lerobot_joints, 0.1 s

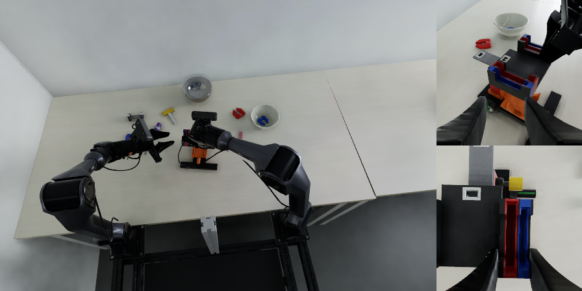R joints 54 108 -86 -19 63 67, 308 -17 161, 34 -4 -94, -16 -99 -2, 26. L joints 1 91 -40 93 -56 -47, 325 127 187, 38 -81 -45, -92 -40 -6, 35. Camera -156 -33 998, 47 -3 -88, -9 -100 -1
{"right_j1.pos": 54.5, "right_j2.pos": 107.5, "right_j3.pos": -85.9, "right_j4.pos": -18.6, "right_j5.pos": 62.7, "right_j6.pos": 67.4, "right_grip.pos": 26, "left_j1.pos": 1.0, "left_j2.pos": 90.9, "left_j3.pos": -40.3, "left_j4.pos": 93.3, "left_j5.pos": -56.4, "left_j6.pos": -47.0, "left_grip.pos": 35}

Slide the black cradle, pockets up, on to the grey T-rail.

{"right_j1.pos": 53.7, "right_j2.pos": 108.1, "right_j3.pos": -85.1, "right_j4.pos": -19.3, "right_j5.pos": 61.4, "right_j6.pos": 67.7, "right_grip.pos": 0, "left_j1.pos": 1.0, "left_j2.pos": 90.9, "left_j3.pos": -40.3, "left_j4.pos": 93.3, "left_j5.pos": -56.4, "left_j6.pos": -47.0, "left_grip.pos": 34}
